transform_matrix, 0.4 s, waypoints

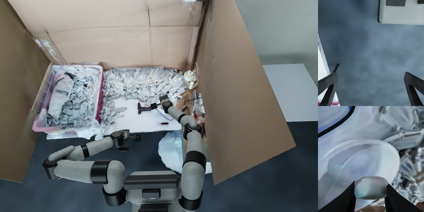R 632 -87 57, 48 -1 -88, 84 28 46, 35. L 295 190 127, -4 3 -100, -100 -2 4, 89. Camera -81 -35 1228, 51 0 -86, -4 -100 -2
right matrix: -0.239 0.844 0.480 0.632 0.960 0.279 -0.013 -0.087 -0.145 0.458 -0.877 0.057; gripper: 0.035
left matrix: 0.017 -0.999 -0.036 0.295 -0.999 -0.018 0.026 0.190 -0.027 0.035 -0.999 0.127; gripper: 0.089

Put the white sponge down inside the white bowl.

right matrix: -0.243 0.846 0.475 0.633 0.960 0.279 -0.007 -0.084 -0.138 0.454 -0.880 0.040; gripper: 0.032
